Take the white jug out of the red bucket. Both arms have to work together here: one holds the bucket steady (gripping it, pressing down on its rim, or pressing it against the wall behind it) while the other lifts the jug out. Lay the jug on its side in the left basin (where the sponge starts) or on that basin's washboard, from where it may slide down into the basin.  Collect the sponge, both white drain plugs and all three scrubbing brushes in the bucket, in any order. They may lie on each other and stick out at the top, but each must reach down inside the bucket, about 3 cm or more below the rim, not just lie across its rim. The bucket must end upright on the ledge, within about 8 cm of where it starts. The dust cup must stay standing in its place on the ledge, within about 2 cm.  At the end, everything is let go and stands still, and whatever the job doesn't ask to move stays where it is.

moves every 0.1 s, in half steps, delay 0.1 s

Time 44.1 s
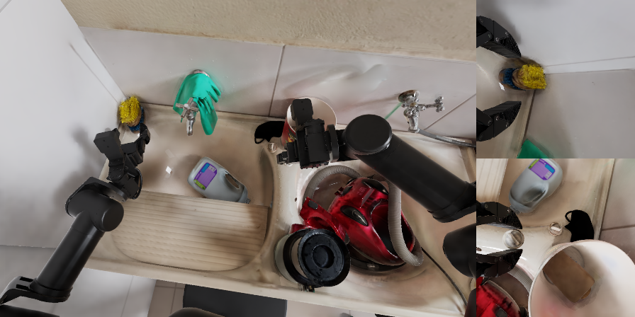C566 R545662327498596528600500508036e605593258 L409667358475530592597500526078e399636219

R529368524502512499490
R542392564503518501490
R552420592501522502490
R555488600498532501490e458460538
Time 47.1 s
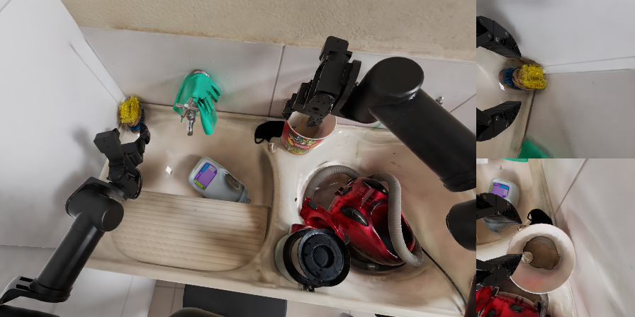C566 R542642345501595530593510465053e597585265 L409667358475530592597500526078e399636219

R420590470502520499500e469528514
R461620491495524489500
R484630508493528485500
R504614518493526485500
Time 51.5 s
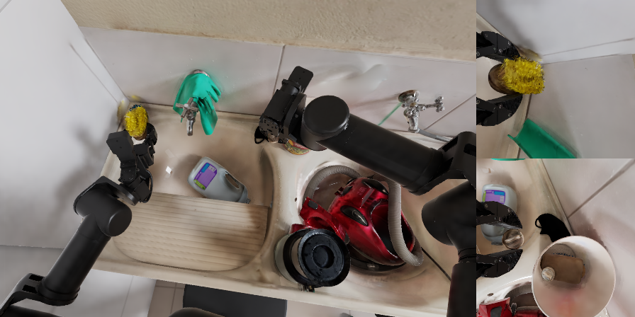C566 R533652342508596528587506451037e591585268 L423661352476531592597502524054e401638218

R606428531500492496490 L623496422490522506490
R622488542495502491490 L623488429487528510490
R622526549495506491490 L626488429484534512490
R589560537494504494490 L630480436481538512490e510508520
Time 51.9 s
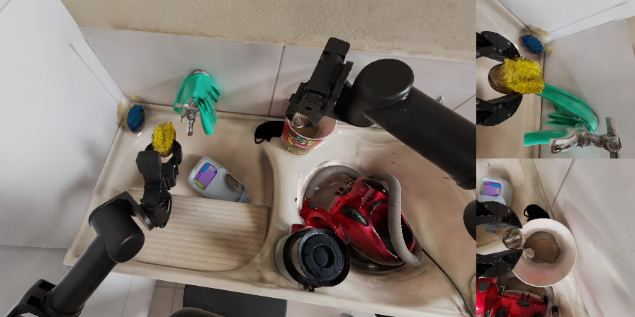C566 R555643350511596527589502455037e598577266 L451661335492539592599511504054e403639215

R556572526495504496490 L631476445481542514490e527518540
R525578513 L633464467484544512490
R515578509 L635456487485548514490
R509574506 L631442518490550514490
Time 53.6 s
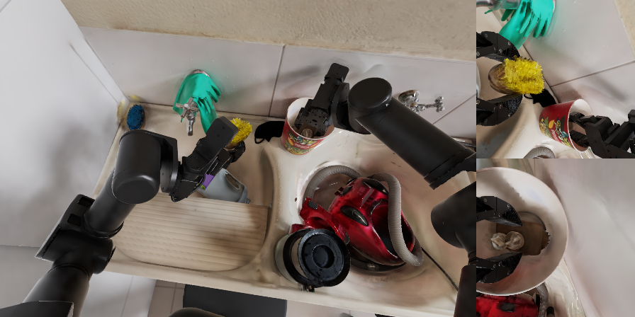C566 R564666355513596524589500454052e593585268 L500645335537559571577523441054e418634258

R497472495 Le464468518
R495444491 L496502500
R493408493504496502500 L502500496
R492390491505492504500 Le475474513
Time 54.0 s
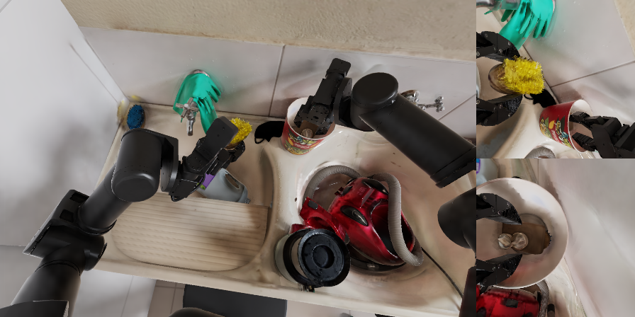C566 R562657353512596525589500455053e596582266 L500645335537559571577523440054e415630261

R504426502512470509500 L525484518498510504490e486450549
R517470516519450516500 L546474537496520509490
R532498506514444510500 L578452550496530509490
R531496500510442505500 L593446555496534512490
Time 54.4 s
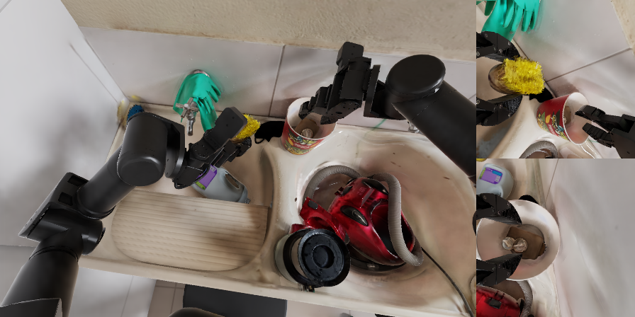C566 R564648355495593536598511486053e601575263 L510641340544564563567524429054e419619271

R519482488504440495500 L600438556496530517490e570374602
R517468478500442488500 L604440551497528521490e580358592
R530446458503444486500e521462480 L607442544496526524490
R557436436504446488500e557464448 L603444542497520525490
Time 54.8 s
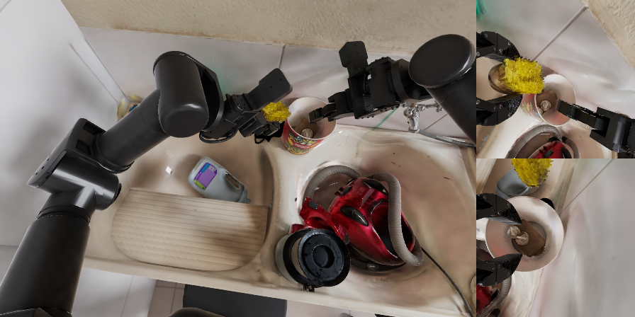C566 R567645351485593533597506525053e603570261 L529632348548571551548527416054e433601287

R581432426507458496500 L594488541498514523490
R586432423509468499500 L581528547501510516490e592420504
R594438421510476501500 L546564540500504512490e554468497
R594442421508480502500 L518564536503498505490
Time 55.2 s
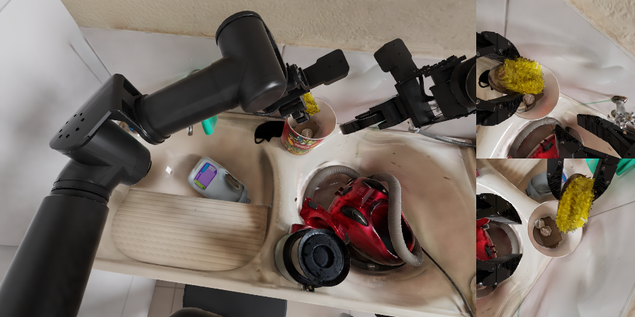C566 R586630334478592532584501554053e618564244 L551633354544579543533530411054e455583291

R579452434507484503500 L508568528
R565462446507488503500 L510568524
R533480470504494500500 L512564523
R511494491 L508560524
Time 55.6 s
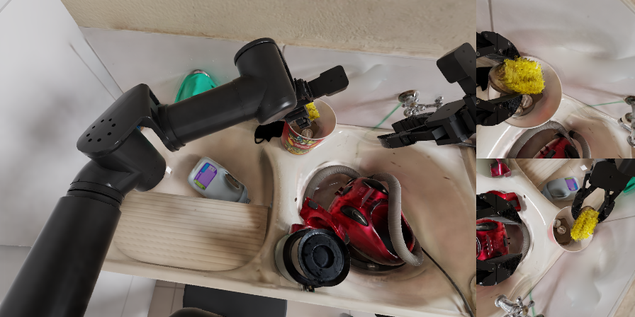C566 R599622323474590534580500561053e627563229 L554646357543579543534530411054e461586290

L502536518
L492512514
L492498514
L491496515
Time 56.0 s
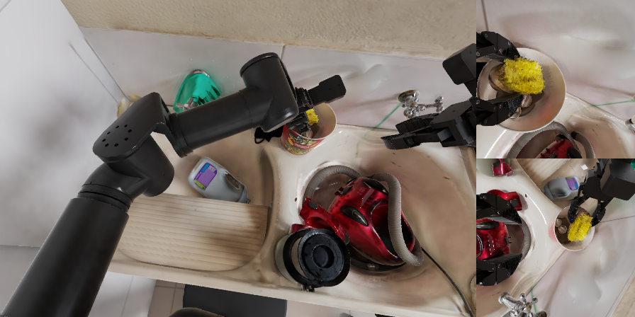C566 R599622323474590534579500561053e627563227 L556651357542580543534530411054e463588289

L491496515
L492496514
L493498511
L495500508
L496500505
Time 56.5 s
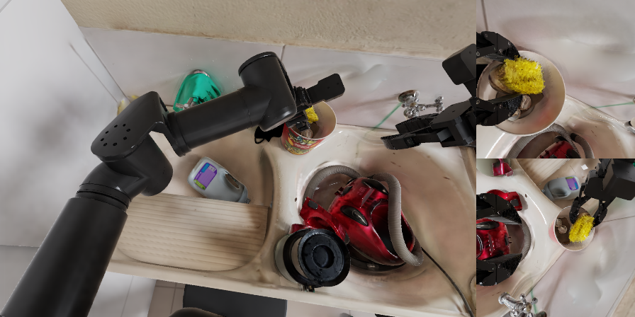C566 R599622323474590534579500561053e627563227 L555651359543579544534531411054e463588289

hold
hold
hold
L500500500500500500515
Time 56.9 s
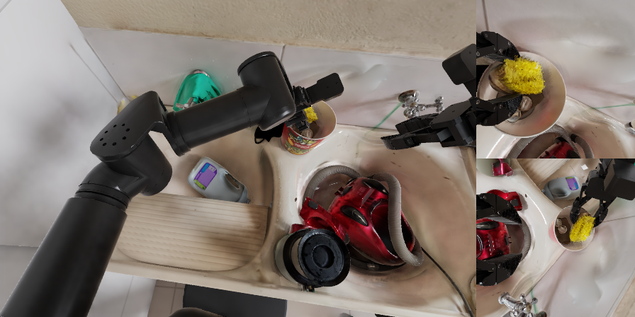C566 R599622323474590534579500561053e627563227 L555651359543579544534531411054e463588289

L498500501500500500515
L498500501500500500513
L500500500500500500506
L489480486
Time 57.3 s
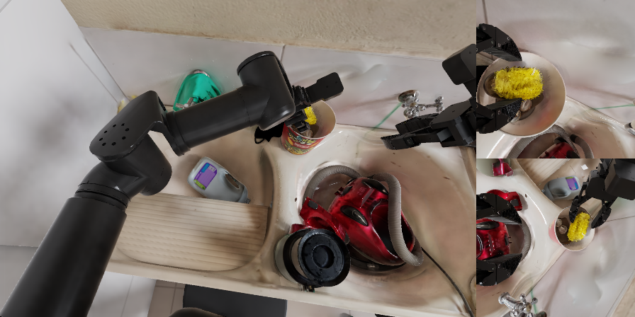C566 R599622323474590534579500561053e627563227 L555650360543579544535531411068e461588290

L477458474
L452438476504494495500
L435432479508486490500
L415476508512470478500
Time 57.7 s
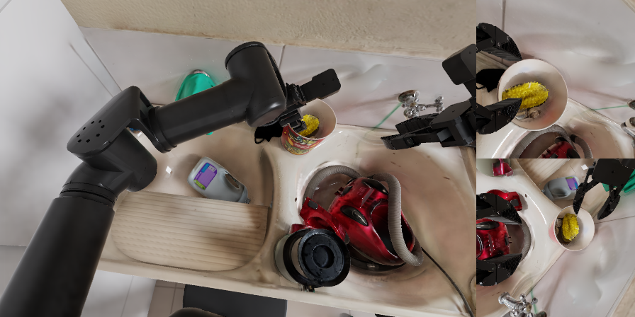C566 R599622323474590534579500561053e627563227 L545640356541577549540533415068e451592290

L411516534519458470500
L395550506503450467500e407622452
L400548468491450466500e422616438
L406538438479452466500
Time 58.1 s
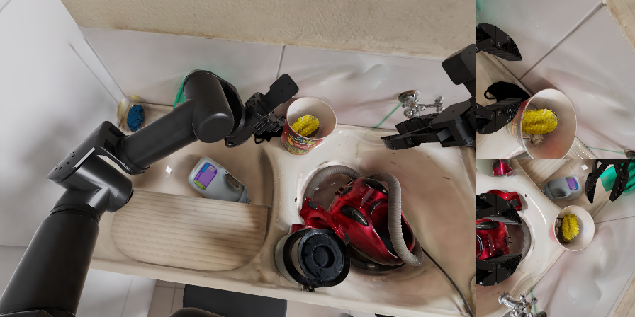C566 R599622323474590534579500561053e627563227 L527644359537565566569529433068e435608284

L411538414468456468500
L414534407466460467500
L411532409468462468500
L396536430482462471500e425568382
